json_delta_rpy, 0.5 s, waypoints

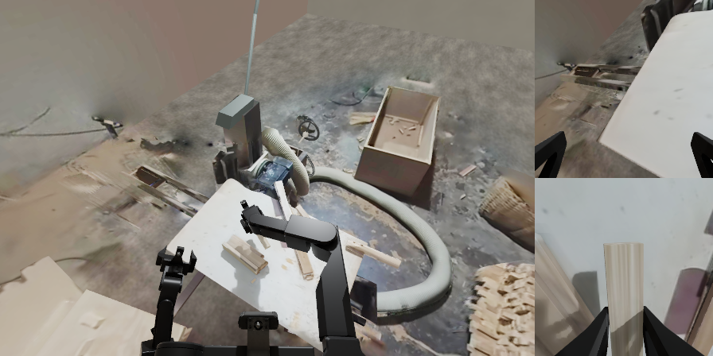R 549 43 101, 23 -5 -97, 47 -87 15, 27. L 420 352 134, 94 14 -31, 1 -92 -39, 99. Camera -57 -37 1117, 66 2 -75, 1 -100 -2

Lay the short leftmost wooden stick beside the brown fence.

{"right": {"position": {"x": 60.7, "y": -71.4, "z": -35.7}, "rotation": {"roll": -0.2, "pitch": 0.3, "yaw": -13.3}, "grip": 0.10}, "left": {"position": {"x": 0.1, "y": -0.1, "z": 0.0}}}
